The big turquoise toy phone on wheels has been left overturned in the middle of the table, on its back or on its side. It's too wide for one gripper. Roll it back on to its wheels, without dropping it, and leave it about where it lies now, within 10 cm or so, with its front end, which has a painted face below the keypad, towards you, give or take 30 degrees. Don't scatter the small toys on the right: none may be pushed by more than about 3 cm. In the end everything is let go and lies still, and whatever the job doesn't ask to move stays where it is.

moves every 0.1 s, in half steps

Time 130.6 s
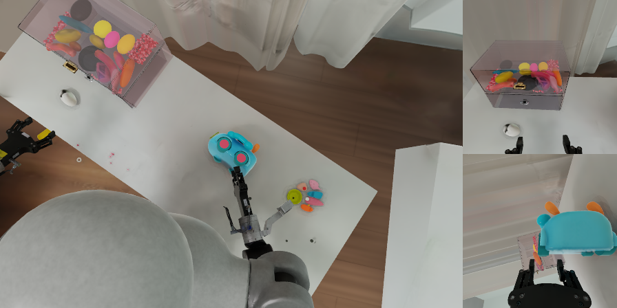C584 R499750263476517595484596478040e534684144 L365721293541558570586500449069e365684172

R509492484
R507492485
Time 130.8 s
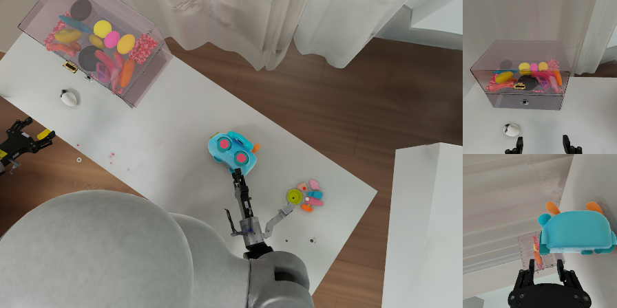C584 R500749261476517595484596478040e534683143 L365721293541558570586500449069e365684172

R507494489
R517482478
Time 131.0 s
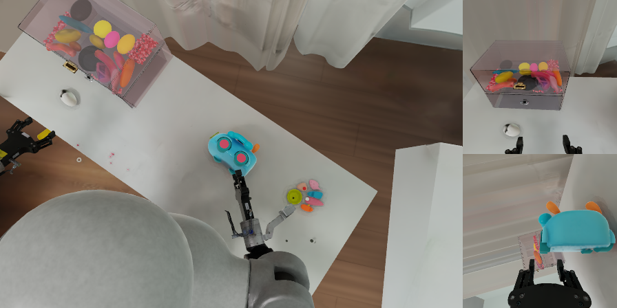C584 R501748260476517595484596479040e535681142 L365721293541558570586500449069e365684172

R526466467
R518480474
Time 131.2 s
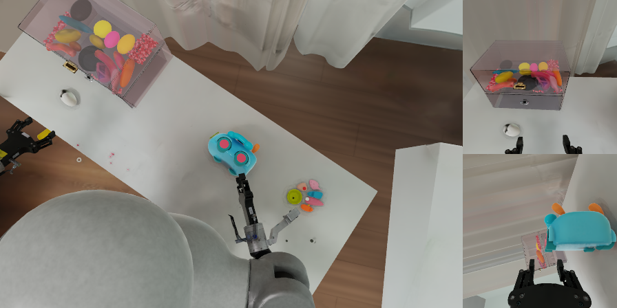C584 R503745257476517595484596479040e536677141 L365721293541558570586500449069e365684172

R505496490
hold
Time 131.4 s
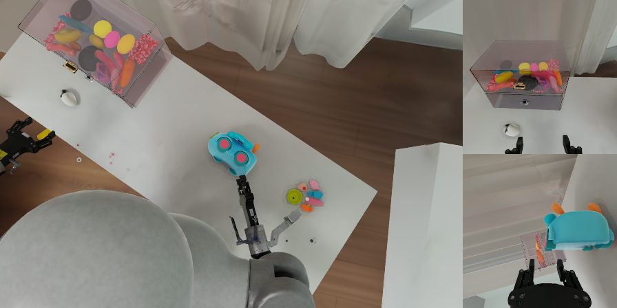C584 R503744256476518595484596478040e537676140 L365721293541558570586500449069e365684172

hold
R508486505502484493500
R515474511501470487500
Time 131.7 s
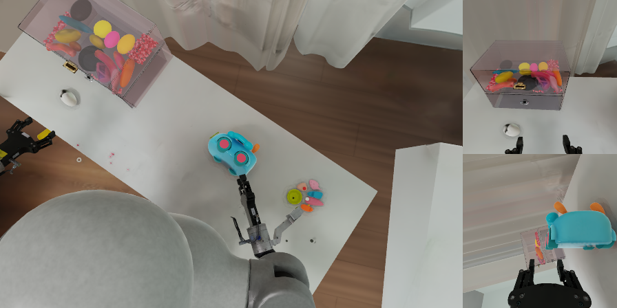C584 R504743257469518593489597478040e541675141 L365721293541558570586500449069e365684172

R519470516502464482500
R517472517502464482500
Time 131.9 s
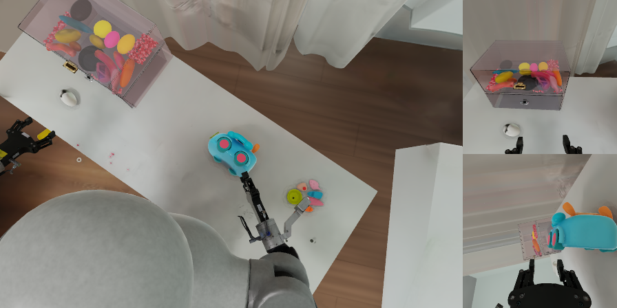C584 R506740259458520589497597477040e549672144 L365721293541558570586500449069e365684172

R516474520500464483500
R514474520500464483500
